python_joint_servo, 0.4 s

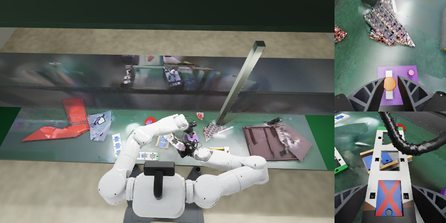R joints -13 -20 -40 -117 63 -3 -10, 349 -125 107, 50 59 -63, 76 -65 0, 62. L joints 12 -102 29 -43 -85 31 -20, 476 -220 102, 12 -50 -86, -96 -29 4, 27. Camera -96 -41 1377, 51 2 -86, 3 -100 -1
right.servo_j([-0.228, -0.353, -0.705, -2.036, 1.099, -0.047, -0.173])
right.gripper.move(0.062)
left.servo_j([0.203, -1.784, 0.507, -0.744, -1.490, 0.535, -0.344])
left.gripper.move(0.027)

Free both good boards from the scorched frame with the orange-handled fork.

right.servo_j([-0.431, -0.905, -0.443, -2.018, 1.530, -0.054, -0.961])
right.gripper.move(0.048)
left.servo_j([0.049, -1.468, 0.465, -1.135, -1.505, 0.459, -0.306])
left.gripper.move(0.026)
